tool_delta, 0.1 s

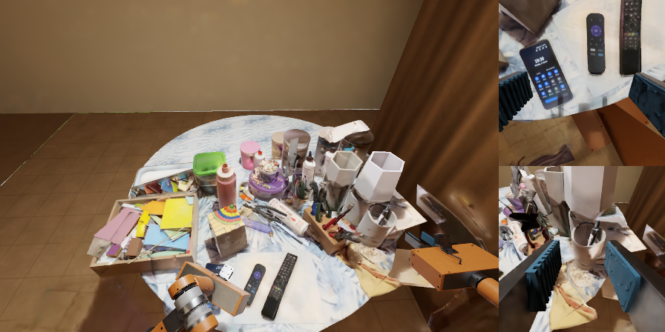R 459 593 345, -9 47 88, 99 -1 10, 37. L -67 696 255, 18 92 33, 88 0 -47, 87. Base. Camera 852, -1 68 73, 100 1 0

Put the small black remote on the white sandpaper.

done
